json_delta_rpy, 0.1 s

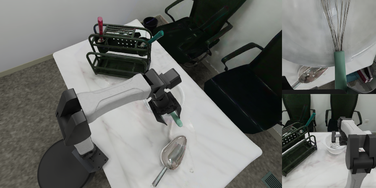R 338 -222 168, 12 -44 -89, 86 -40 31, 59. Camera 136 -215 724, 34 29 -90, 65 -76 0

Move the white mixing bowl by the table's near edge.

{"arm": {"position": {"x": -0.3, "y": 4.3, "z": 10.9}, "rotation": {"roll": 0.0, "pitch": -0.1, "yaw": 0.0}, "grip": 0.81}}
